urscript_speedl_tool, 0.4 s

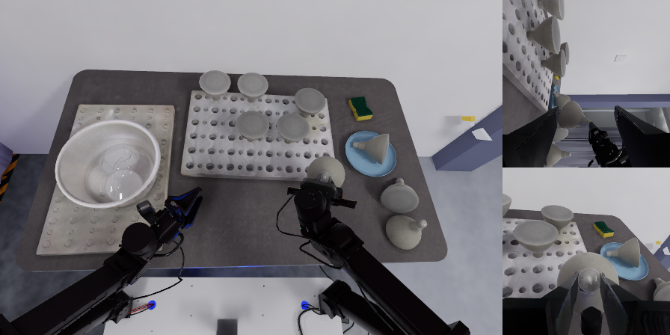R 253 692 311, 35 36 86, 93 -21 -29, 23. L -90 712 259, 65 0 76, 0 -100 0, 62. Camera 925, 6 90 44, 100 -7 0

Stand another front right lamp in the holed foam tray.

speedl(in_tool([0.004, -0.107, -0.041, 0.22, 0.13, 0.41]), a=5) # right
rq_move(255) # right
speedl(in_tool([0.000, 0.000, 0.000, 0.00, 0.00, 0.00]), a=5) # left
rq_move(81) # left
